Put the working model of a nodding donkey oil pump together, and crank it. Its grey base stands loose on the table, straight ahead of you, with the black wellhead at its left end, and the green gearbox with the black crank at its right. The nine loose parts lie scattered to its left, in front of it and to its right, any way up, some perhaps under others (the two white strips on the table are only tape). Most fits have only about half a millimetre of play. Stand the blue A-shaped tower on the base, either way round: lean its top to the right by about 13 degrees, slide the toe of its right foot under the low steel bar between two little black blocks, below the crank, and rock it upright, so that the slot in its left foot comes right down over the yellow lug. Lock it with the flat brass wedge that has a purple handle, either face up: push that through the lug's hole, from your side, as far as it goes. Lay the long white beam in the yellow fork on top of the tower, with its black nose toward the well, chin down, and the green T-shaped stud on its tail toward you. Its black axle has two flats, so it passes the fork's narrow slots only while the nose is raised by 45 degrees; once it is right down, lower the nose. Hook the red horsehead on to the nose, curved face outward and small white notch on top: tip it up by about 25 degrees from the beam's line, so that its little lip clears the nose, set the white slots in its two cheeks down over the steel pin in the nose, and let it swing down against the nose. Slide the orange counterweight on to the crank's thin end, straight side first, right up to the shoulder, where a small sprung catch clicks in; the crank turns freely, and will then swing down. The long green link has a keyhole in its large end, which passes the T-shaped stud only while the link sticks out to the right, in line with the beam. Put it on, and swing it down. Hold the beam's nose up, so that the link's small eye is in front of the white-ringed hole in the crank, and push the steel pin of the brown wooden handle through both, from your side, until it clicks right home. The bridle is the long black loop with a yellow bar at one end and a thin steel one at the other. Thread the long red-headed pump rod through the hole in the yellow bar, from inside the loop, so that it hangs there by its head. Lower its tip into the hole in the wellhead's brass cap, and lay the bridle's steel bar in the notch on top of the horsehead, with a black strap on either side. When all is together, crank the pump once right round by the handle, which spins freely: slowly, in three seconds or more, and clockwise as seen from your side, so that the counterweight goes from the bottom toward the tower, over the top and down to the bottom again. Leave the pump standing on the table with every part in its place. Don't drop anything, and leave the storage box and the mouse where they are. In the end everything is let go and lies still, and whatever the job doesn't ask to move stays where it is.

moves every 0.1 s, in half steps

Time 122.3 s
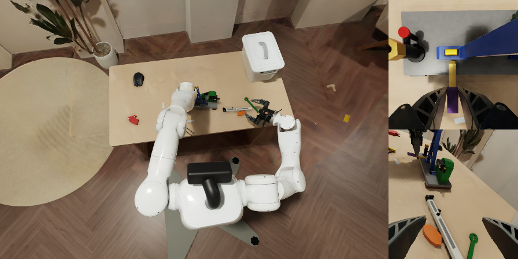C571 R582793390430542558544461581086e613753276 L491811395501599513600500495015e480699325

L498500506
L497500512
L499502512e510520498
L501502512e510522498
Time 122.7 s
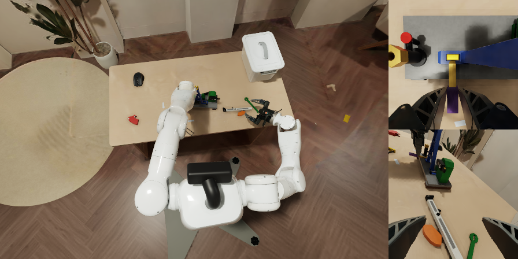C571 R582793390430542558544461581086e613753276 L491811396501599512600500495015e480701325

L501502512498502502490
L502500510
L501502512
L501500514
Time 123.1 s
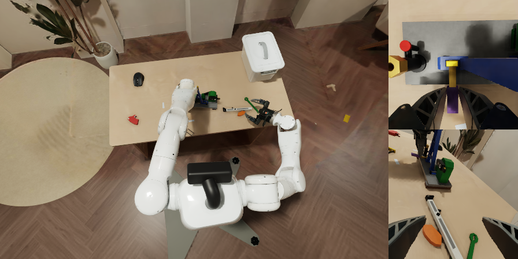C571 R582793390430542558544461581086e613753276 L491810398500599511600501494015e481705325

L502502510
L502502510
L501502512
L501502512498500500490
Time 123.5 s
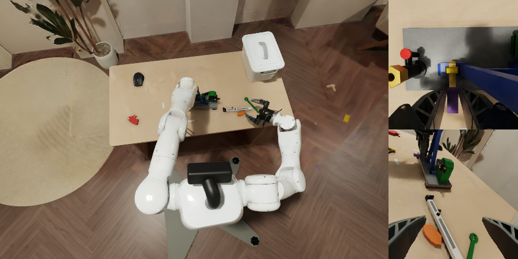C571 R582793390430542558544461581086e613753276 L491810401500599511600501494015e480710325

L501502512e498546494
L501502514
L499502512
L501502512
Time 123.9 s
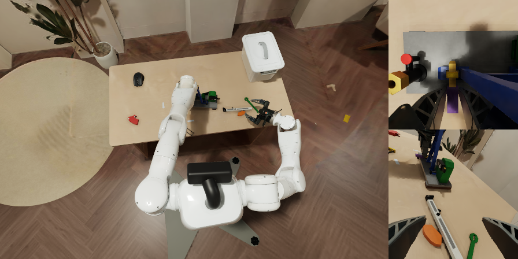C571 R582793390430542558544461581086e613753276 L491810403500599510600501494015e479718324

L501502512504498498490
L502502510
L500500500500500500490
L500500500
